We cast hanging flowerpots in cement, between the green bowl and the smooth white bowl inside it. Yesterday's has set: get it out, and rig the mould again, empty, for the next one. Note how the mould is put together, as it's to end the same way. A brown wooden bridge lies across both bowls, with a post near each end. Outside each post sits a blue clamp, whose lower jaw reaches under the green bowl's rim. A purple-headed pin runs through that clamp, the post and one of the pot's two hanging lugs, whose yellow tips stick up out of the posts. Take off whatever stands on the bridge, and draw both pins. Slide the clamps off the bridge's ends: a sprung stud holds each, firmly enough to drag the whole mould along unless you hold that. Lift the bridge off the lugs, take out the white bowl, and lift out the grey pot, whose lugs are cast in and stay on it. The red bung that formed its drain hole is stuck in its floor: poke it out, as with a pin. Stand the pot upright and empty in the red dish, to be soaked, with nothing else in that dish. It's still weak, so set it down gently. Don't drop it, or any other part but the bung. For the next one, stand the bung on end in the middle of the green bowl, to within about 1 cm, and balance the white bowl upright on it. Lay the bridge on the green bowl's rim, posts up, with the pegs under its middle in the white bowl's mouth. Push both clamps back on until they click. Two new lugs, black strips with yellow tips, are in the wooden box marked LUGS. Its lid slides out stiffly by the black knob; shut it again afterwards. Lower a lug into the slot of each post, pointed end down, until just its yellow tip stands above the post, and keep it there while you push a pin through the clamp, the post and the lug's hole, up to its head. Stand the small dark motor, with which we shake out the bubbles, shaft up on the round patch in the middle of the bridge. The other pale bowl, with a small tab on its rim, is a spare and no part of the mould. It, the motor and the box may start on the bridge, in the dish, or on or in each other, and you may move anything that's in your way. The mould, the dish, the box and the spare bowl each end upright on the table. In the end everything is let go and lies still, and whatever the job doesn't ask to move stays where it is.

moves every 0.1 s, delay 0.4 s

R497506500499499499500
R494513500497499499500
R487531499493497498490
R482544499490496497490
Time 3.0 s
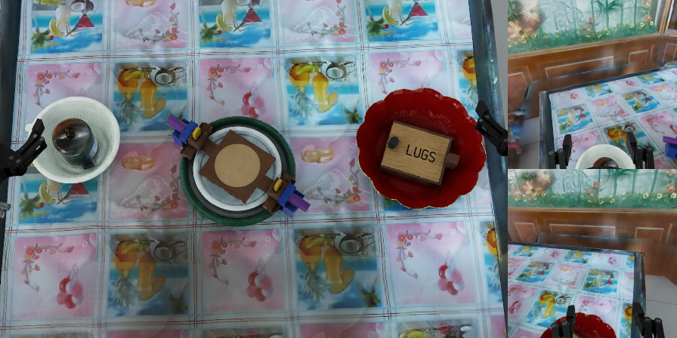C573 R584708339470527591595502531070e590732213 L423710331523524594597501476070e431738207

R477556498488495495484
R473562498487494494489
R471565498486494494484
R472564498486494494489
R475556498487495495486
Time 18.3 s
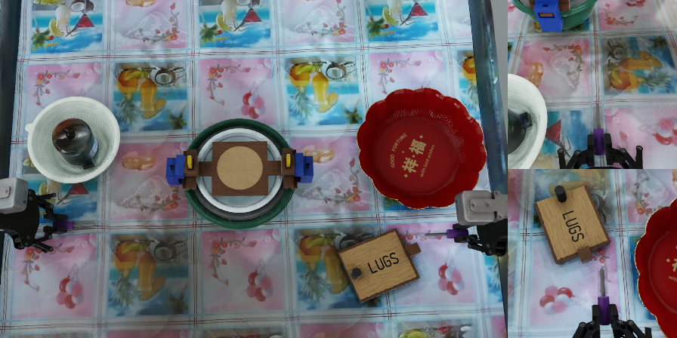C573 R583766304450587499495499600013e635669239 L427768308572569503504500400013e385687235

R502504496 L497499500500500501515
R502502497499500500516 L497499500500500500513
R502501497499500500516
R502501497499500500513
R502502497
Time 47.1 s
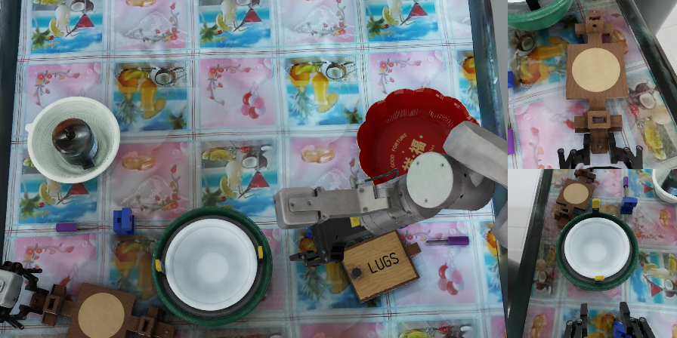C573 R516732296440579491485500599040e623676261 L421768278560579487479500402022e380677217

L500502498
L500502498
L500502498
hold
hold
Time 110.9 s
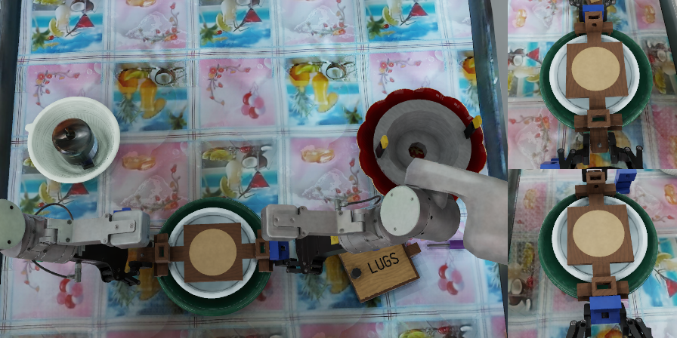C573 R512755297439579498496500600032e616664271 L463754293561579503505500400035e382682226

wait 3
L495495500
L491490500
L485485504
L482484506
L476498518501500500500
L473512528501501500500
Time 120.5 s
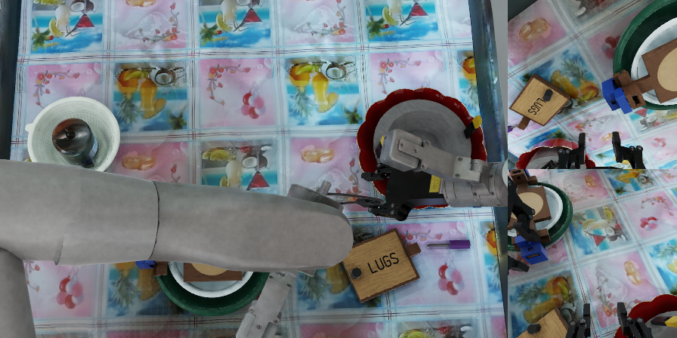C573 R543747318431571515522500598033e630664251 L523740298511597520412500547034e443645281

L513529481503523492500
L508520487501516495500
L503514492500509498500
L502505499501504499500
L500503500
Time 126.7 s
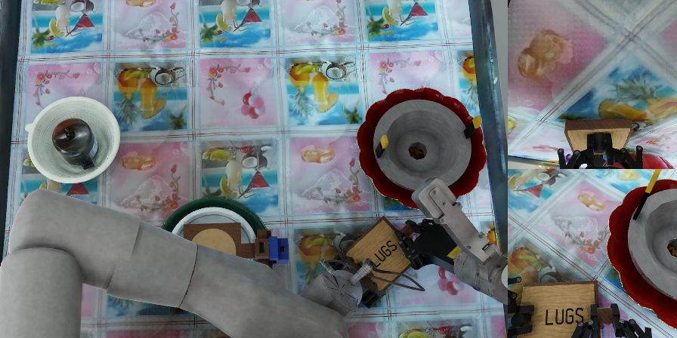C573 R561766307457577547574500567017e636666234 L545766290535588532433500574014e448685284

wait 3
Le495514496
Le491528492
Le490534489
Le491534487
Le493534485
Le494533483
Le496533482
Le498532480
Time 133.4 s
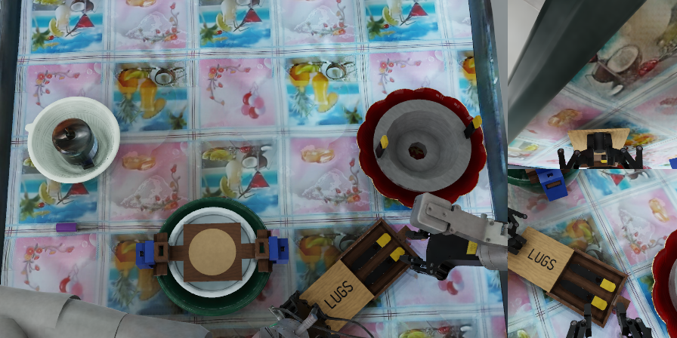C573 R560758299443581512523501597030e636664234 L527767274535588532433500574014e427714263

R490510494500466497500
R491511494501467496500
R492510496502468497500
R494508496501476498500
R496505498501485499500
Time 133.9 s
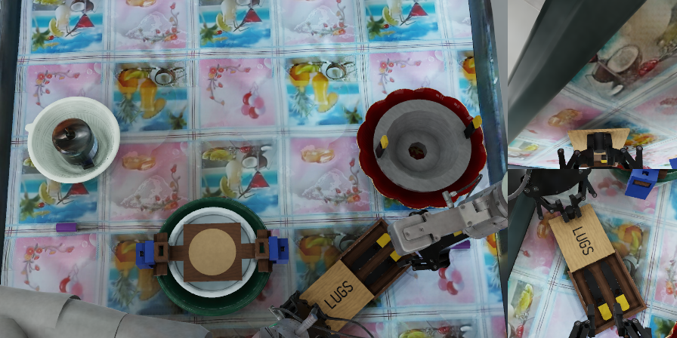C573 R557759296452585480461500592024e630666252 L527767274535588532433500574014e427714263

R498503498500493499500
R499501498
hold
hold
hold
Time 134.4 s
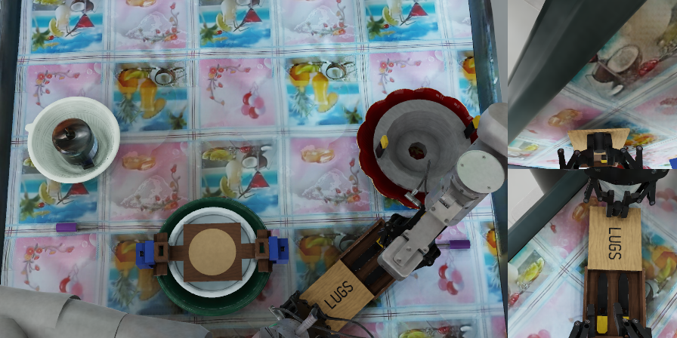C573 R554763294467588465427500568024e621667264 L527767274535588532433500574014e427714263

R498503498
R497505497
R497507497
R499507498
R499507499
R500507500e496496504
R500506500e496495505
R500503502
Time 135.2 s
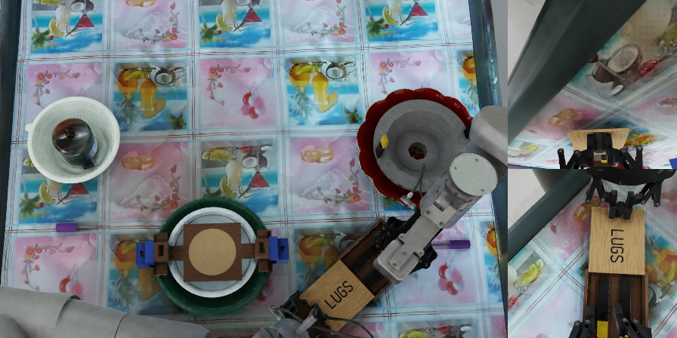C573 R553765293468588464426500567024e620668266 L527767274535588532433500574014e427714263

R499501502
hold
hold
hold
R499501500500504501500
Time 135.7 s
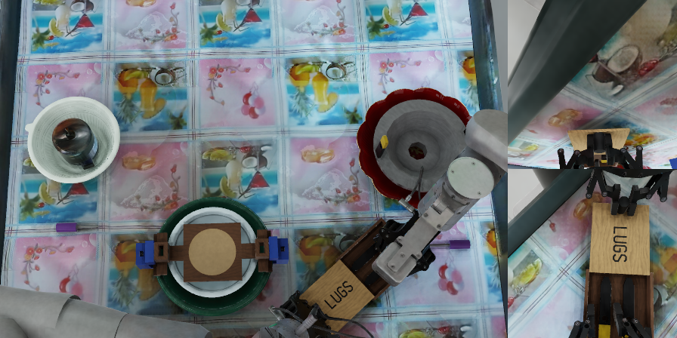C573 R554768293468588464426501567023e619667267 L527767274535588532433500574014e427714263

R499501501500508501500
R501503500500512500500
R501503500500513500500
R502503499499509500500
R501504499499504500500
R500504499
R501504499
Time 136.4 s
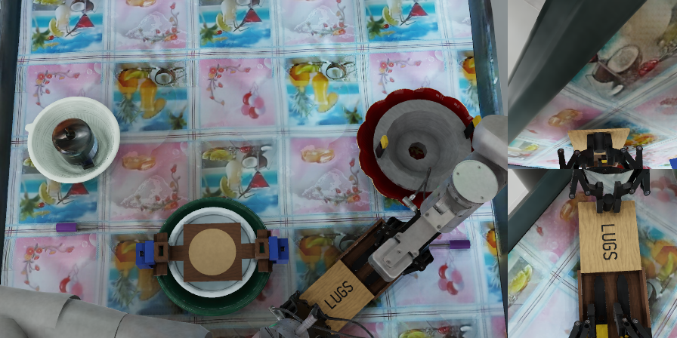C573 R553768294463588469435500576023e621667265 L527767274535588532433500574014e427714263

R500503499
R500503499
R500503499
R500502499
R500503499500500500477
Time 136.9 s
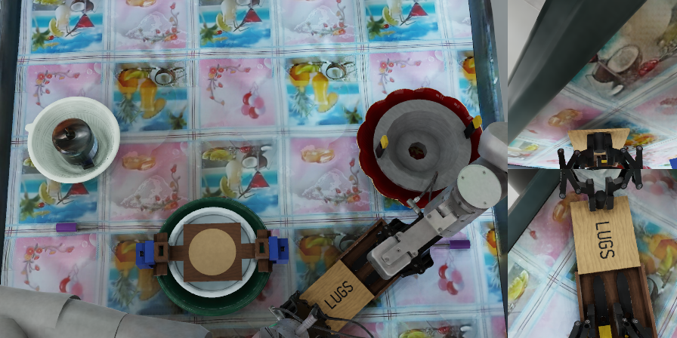C573 R553770294461587471440500580023e622668264 L527767274535588532433500574014e427714263

R500503499500500500477
R500503499500500499487
R500502499500500499487
R500502499500500499487
R500502499
R500502499
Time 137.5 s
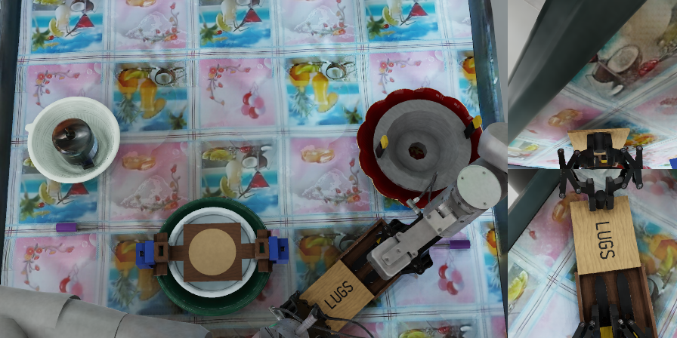C573 R553770294461587471440500580014e622668264 L527767274535588532433500574014e427714263

R501502499
R501502499
R500502499
R500502499
R501502499
R501502499
R500502499
R500502499
R501495499 L500500501500500500518
R501488499 L500500501500500500518
R499476501501501500490 L500500500500500500515
R497468504501503501490 Le500487511
R488479513501513501490 L500493502e501481516
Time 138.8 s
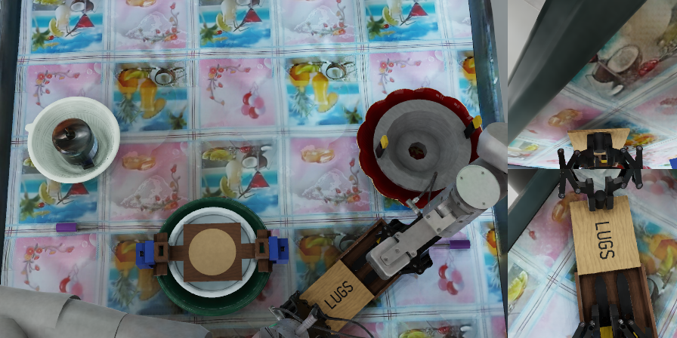C573 R553770294462588471440500580014e622668264 L527767274535588532433500574015e427714263

R480493521501522500490 L499485505
R472502525500528500490 L495469507498498503500
R467505527500533500490 L490458509495496505500e509433540
R465507527500534500490 L482451519496491507500
R465507525499534500490e493524506 L471453523495486510500
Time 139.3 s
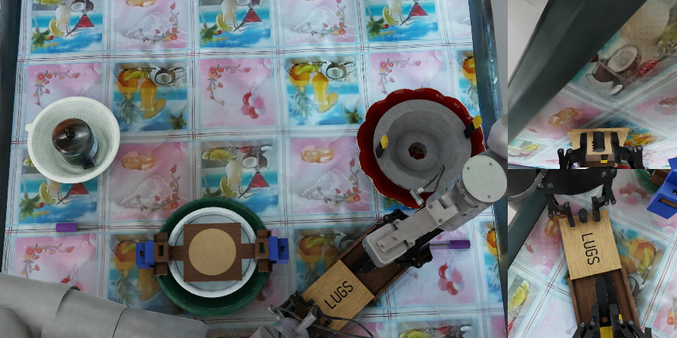C573 R550761297458588477452500587014e624665261 L527765274534589531432500574030e427708268

R465507524499533501490e490530507 L462465524493478509500e491421510
R465509522499532502490 L454476526492471509500e482436497
R472512515499525501490 L447483525490469508500
R477513509499518500490 L448485524489469506500
R487515503499509500490 L448489521487468504500e466472479
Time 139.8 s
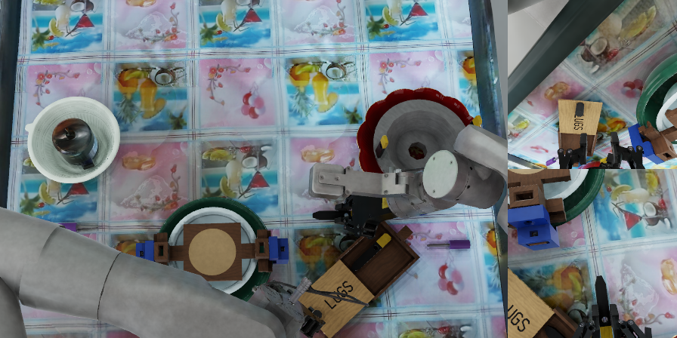C573 R534763314453588507513499599014e621671264 L516747276518596520420502560030e427679280

R494516498 L447490522487467503500e466475476
R500513499 L446493523487467501500
R500509499 L446495522487467499500
R500504500 L446498520486467497500e467492469
R500502499 L446499520486467496500e472492470
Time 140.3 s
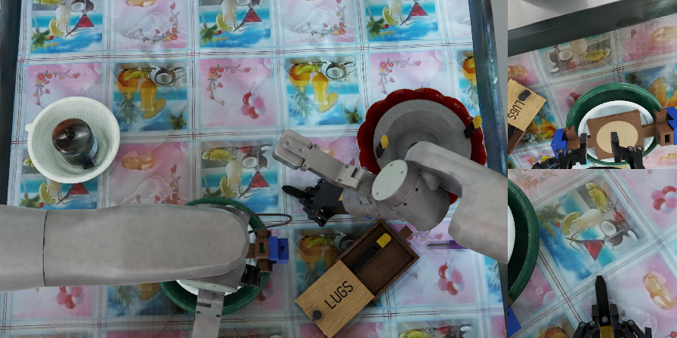C573 R523769321457587523546499589014e615683268 L488740285500600498400500504030e412658272

R500501500500500500515 L446503520487467494500
R500501500500500500515 L447507520488467493500
R500500500500500500512 L449514517488467491500
L450518516489468490500
L452524515490468488500e486509480
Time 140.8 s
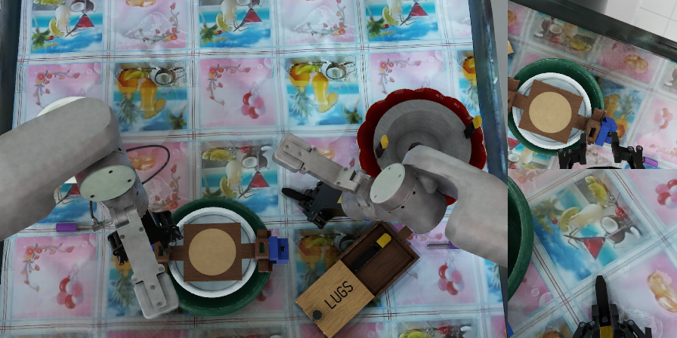C573 R523771321457588523547500589015e615684268 L462739293515596476414500448030e397656258

L453529515492467488500e490509484
L451533513493467488500
L453535512494468487500
L457534509495472489500
L464530507497476490500
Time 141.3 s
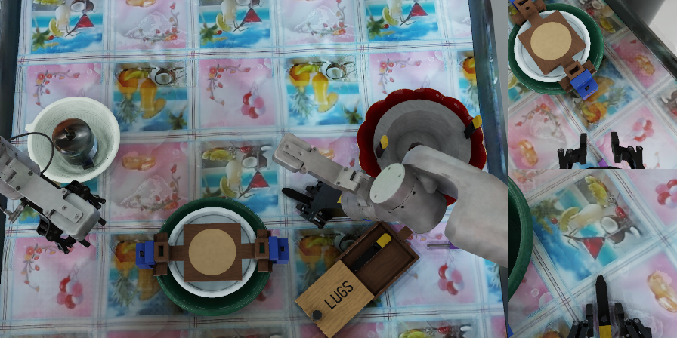C573 R523771321457587523547500588027e614684268 L442746301546585476451501413030e389661247

L475521504498484493500
L483515500498490497500
L493507500500496499500
L497503500
hold
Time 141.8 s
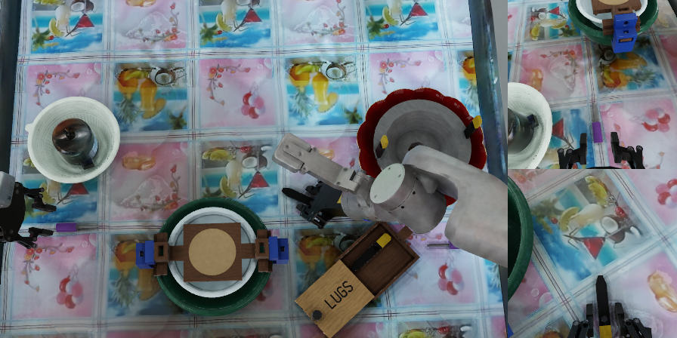C573 R523771321457588523547500588027e614684268 L423760307571571499498501400030e386669242

hold
hold
hold
R503494498 L505504500
R506489496 L510508500
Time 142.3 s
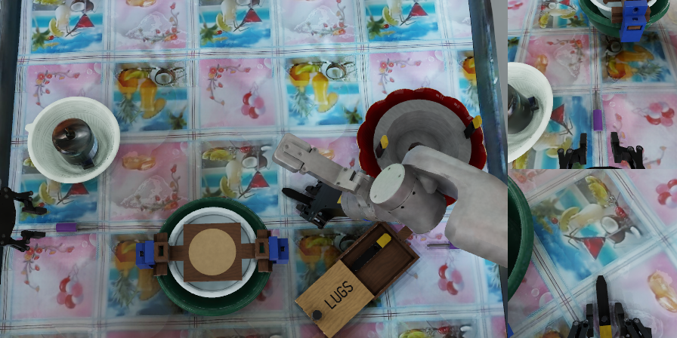C573 R523771321457588523547500589027e615684268 L420762307572570503504500400030e386672242

R506487498500498500500 L516513499499500500500
R505488499499496499500 L518516498
R505492500499487496500 L514513497
R503495500498478493500 L510509497
R502495504499472491500 L506507498
R501494505500469490500 L506506498
R502494505501468489500 L504504498
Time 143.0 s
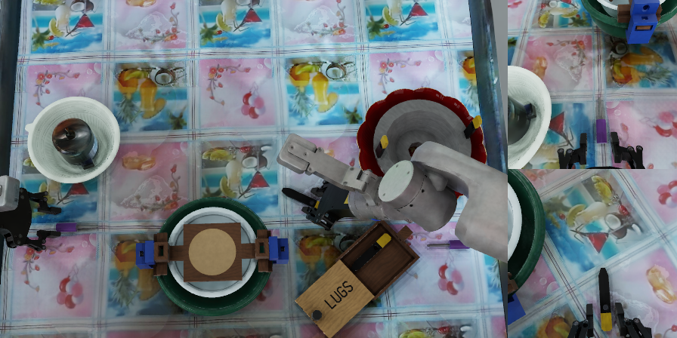C573 R526767318457589518540501591027e616680268 L425767308572570504505501400030e387673244

R501495505502468489500e472484522 L502502498
R500496505503467490500e473488518 L501502498499500500469
R499498502503468490500 L502502498499500500469
R500498502505468490500 L502502499500500500481
R500497502506467491500 L502501499500500500487
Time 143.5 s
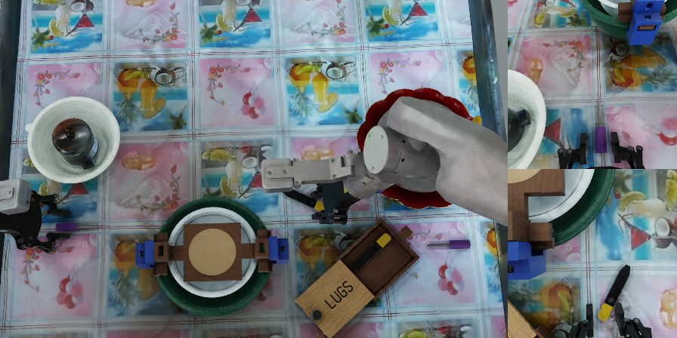C573 R527766317472596495482500598027e605669279 L427769308572570504505501400030e387673245

R501498502507467492500 L501501498499500500487
R501498501508467492500 L500501498499500500487
R501498500508468493500 L500501498
R500498499509467494500
R500498500510467496500
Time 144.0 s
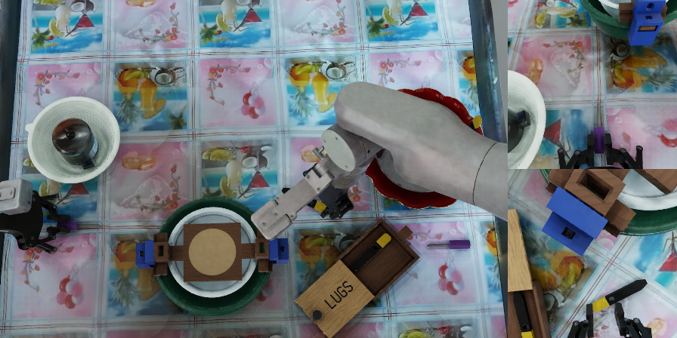C573 R528766318491599492433500575027e594664285 L428769308572569504505501400013e387674245

R500498499509467497500
R502498499510468498500e508494496
R502499499510468499500e512496495
R502500497509469501500
R503499498509468501500
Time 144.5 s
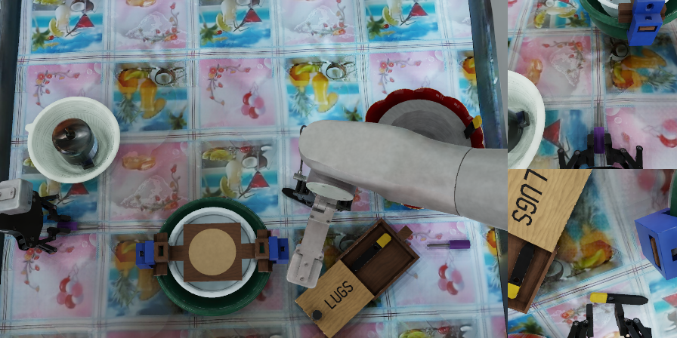C573 R528766318501600507403499523027e589657286 L428769308572569504505500400013e387674245

R504499498509468503496
R504499498509469504500e528503486
R505500498508470505500e532508483
R504501497506470506500
R505501497505471507500
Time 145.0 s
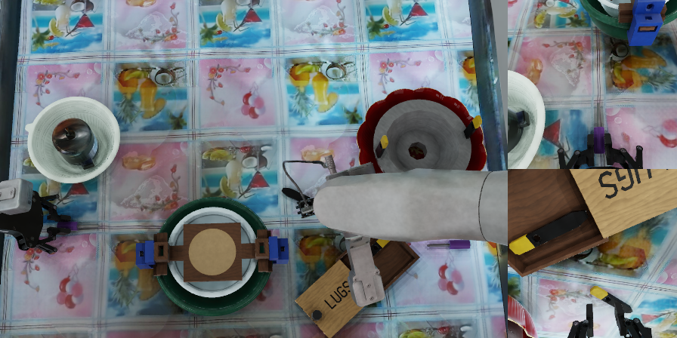C573 R528765318490596525407500463026e595654283 L428770308572569504506500400013e387674245

R506500499505472507500e523507484
R506500502504481505500e519510487
R506502501502490503500
R502501500501495502500
R503501501
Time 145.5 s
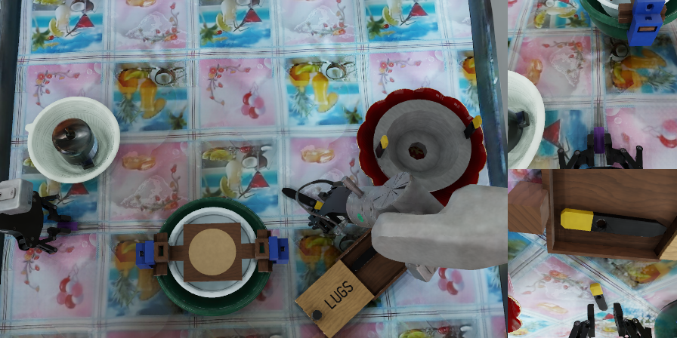C573 R527765317463590524445500417024e607655277 L428770308572569504505500400013e387674245

R502500501
hold
hold
hold
R502503501
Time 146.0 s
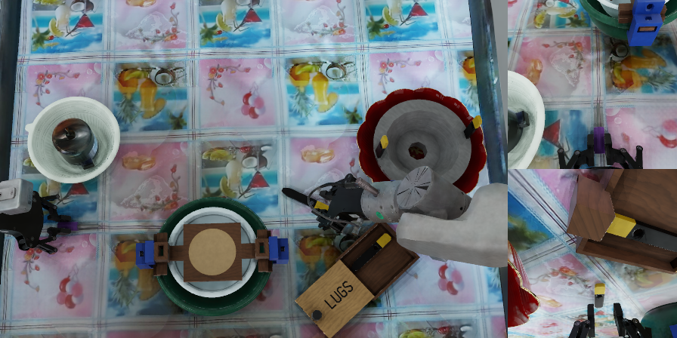C573 R529765317455587521458500409024e612657274 L428770308572569504505500400013e387674245

R502506502
R502508501
R501508499499499499500e503512499
R500508499e503514498
R500508500
R500507499
R500505500
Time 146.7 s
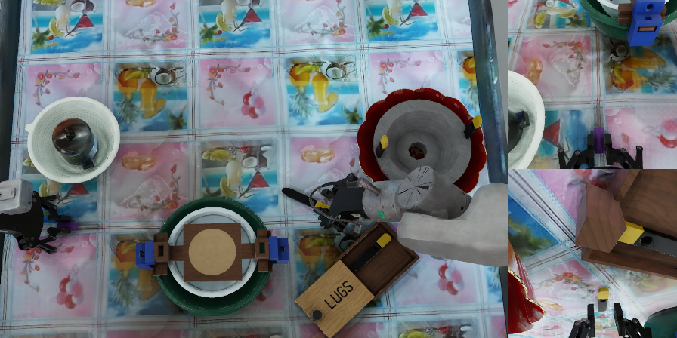C573 R530767318456587521458501409024e612658274 L428770308572569504505500400013e387674245

R499502500
hold
hold
hold
R499502499
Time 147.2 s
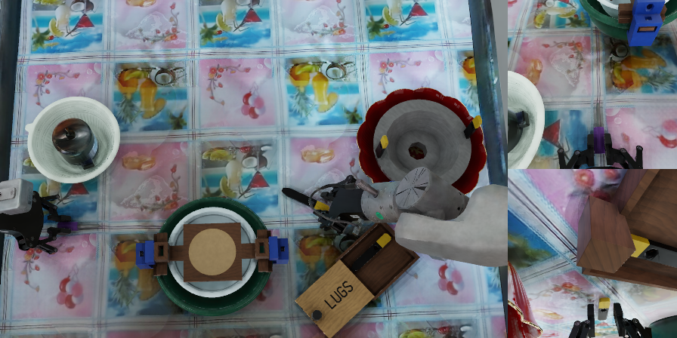C573 R530769318456588520458500409024e612662274 L428770308572569504505500400013e387674245

R499504499
R499505500
R500505500
R500504500
R500504500e503507498
R500503500e503507498
R502503498
R502503498499501500477
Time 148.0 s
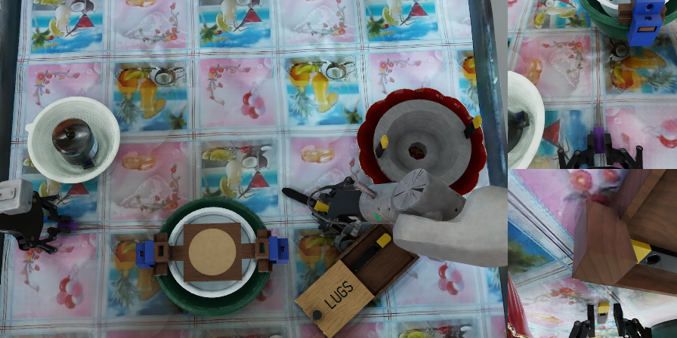C573 R529771318456588520459500409024e611663274 L428770308572569504505500400013e387674245

R502504498499501500477
R501503499500500500487
R501502499500500500488
R502502499499500499488
R502502499
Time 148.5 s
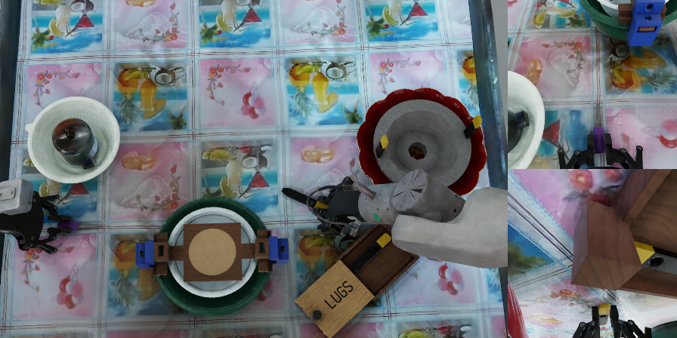C573 R529772318456587520458500409013e612665274 L428770308572569504505500400013e387674245

R502502499
R502502499
R502502499
R502502499
R502502499
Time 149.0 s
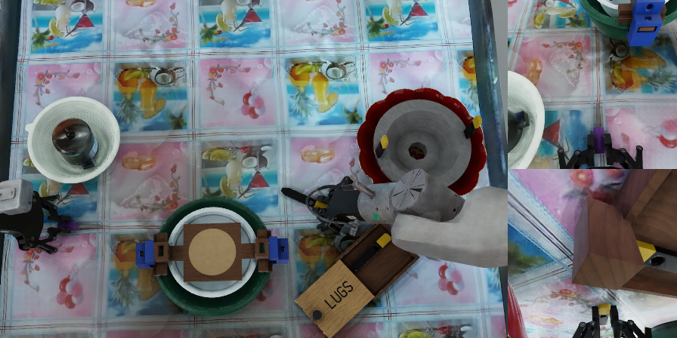C573 R529772318455587520459500409013e612665274 L428770308572569504505500400013e387673245

R502502499
R502502499
R502502499
R502502499
R502496499 L500494500
R502490499 L500488500
R499473499500502500490 L508477495
R496459499500504499490 L516469490
R485448498498511495490 L528461482
R476442496496517492490 L536457476502501498490
R467439491495518491490 L535460478503501498490
R466439491494519490490 L530465483503501498490
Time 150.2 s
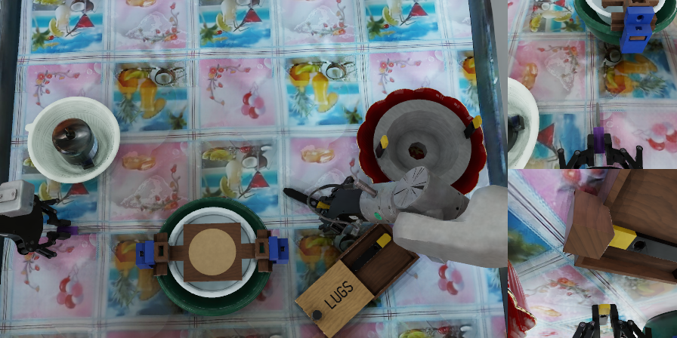C573 R529763316458589520456499410013e612661274 L431764304571570502505498400013e385671238

R465447490492520490490 L523479492
R474463495495515492490 L511490500
R472463494493519491490e452470514 L508497502
R468469491489525491490e443471513 L505497503
R462475491487527492490 L503497502
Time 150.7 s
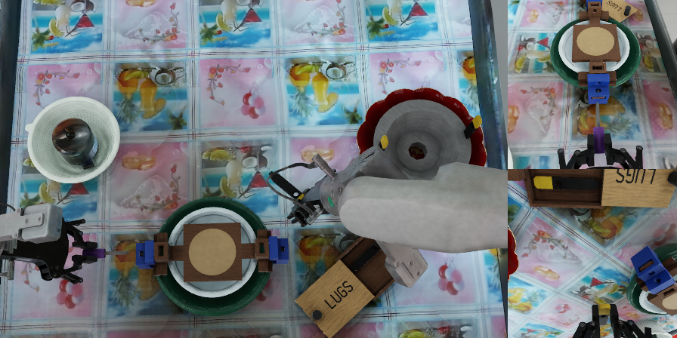C573 R517738312480596518426497432013e601649279 L446749293572569502504498400013e380668224

R465486492486527492490 L501497503
R466494493486527494490e445489503 L501497503
R469499493485527497490e455495501 L500497503
R473499495485528498490 L500497503
R477500495484529500490 L500497503
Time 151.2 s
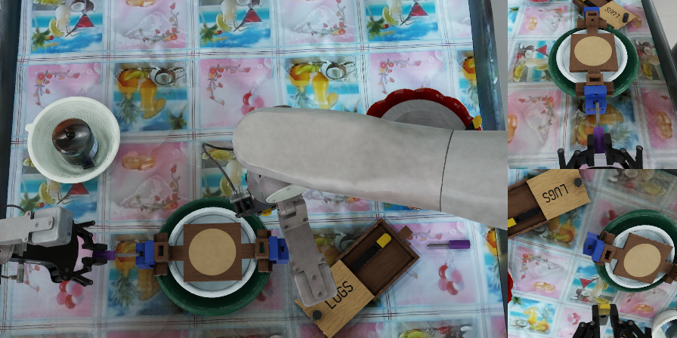C573 R504726306498600502406498467013e579637284 L448749292572569502504499400013e380668223

R478502493483529502490 L500497504
R480502494484528504490 L500497504
R481501494484528506490e508511504 L500498503
R483501495485529509490e519510503 L500498503
R486501498486530509490 L500498503
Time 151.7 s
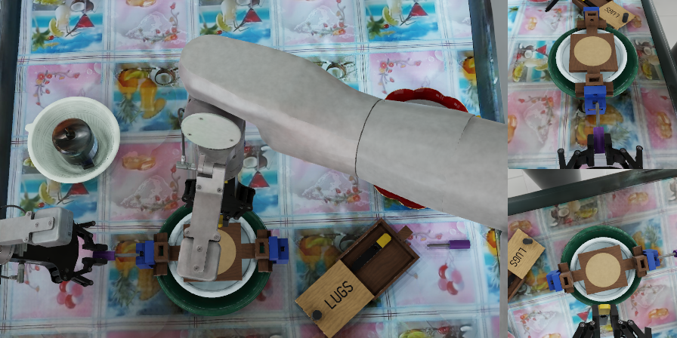C573 R488724301493595471403500525013e563639286 L448749292572569502504499400013e380668223

R488501495486529511490 L500498503
R488500495488529512490 L500498503
R490500494489529513490 L500498503
R490500494490528515490 L500499502
R490501493491528516490e549536490
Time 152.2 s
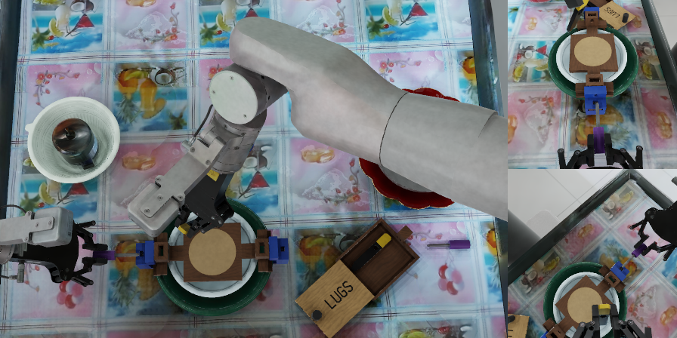C573 R479724298463583459426499567013e569645288 L448749292572569502504499400013e380668223

R490501492493529516490e546541487
R492502490494525515490
R494504490496520513490
R496506493497512508490
R499508494498504503490
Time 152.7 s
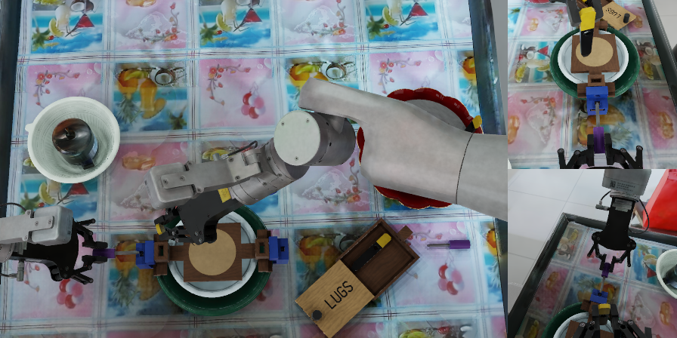C573 R471724298425562478471498596013e590656286 L448748293572569503504500400013e380668223

R500504499
R500502499
hold
hold
R501504499500500501490
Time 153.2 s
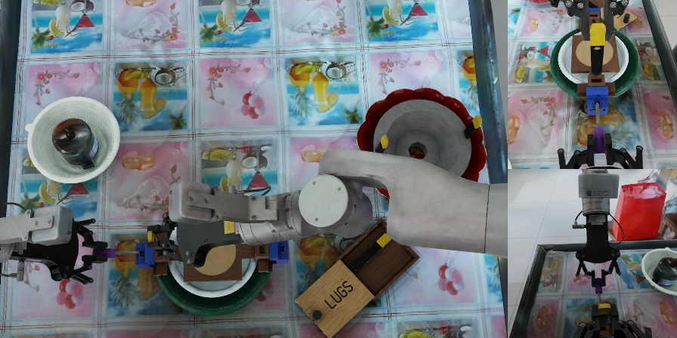C573 R468726295413549496495500600013e599668282 L448748293572569503504500400013e380668223

R502508500500500502490
R502511500
R501511501
R500510500 L502500499
R500509500 L505500499500500499490
R500509500 L507500499
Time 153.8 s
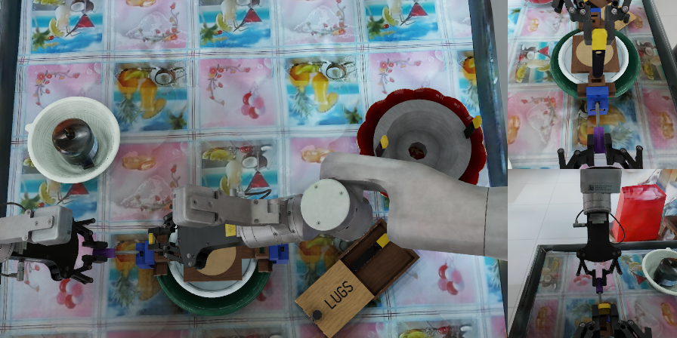C573 R468727295412548496495499600013e600669282 L448748293572569503504500400013e380668223

R500510500 L508500498
R500511499 L508501497
R500512499 L507501497
R500512499 L504501497
R500512500 L502501498
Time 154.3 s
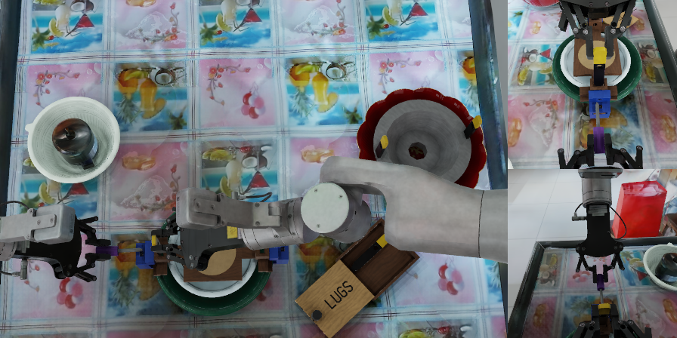C573 R469732295412548496496500600013e599672282 L450748294573568504505500400013e380668224

R500512500e499512498 L501501498
R500513499e500512498 L501501498
R500512499 L500501498
R500512499 L500501498
R500512499 L500501498
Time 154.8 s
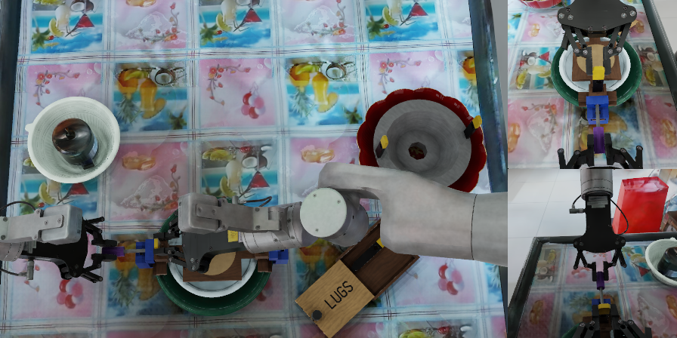C573 R469738295412548496495499600013e598675282 L451748294573568503504500400013e380667224

R500512499 L500501498
R500510500 L500501498
R500508500 L500501498
R500504500 L501501499
hold
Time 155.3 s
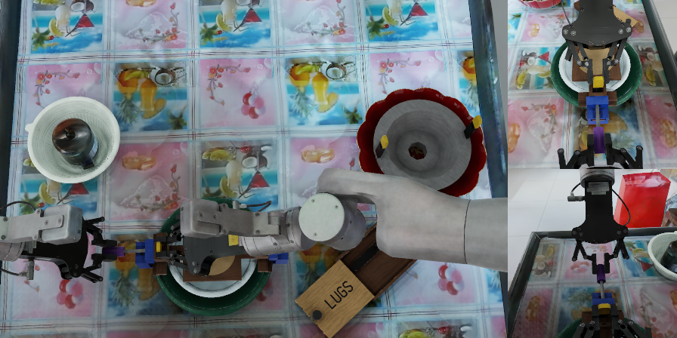C573 R469743295412548496496500600013e597678282 L451748294573568503504500400013e380667224

hold
hold
R500501499
R500502499
L505500500
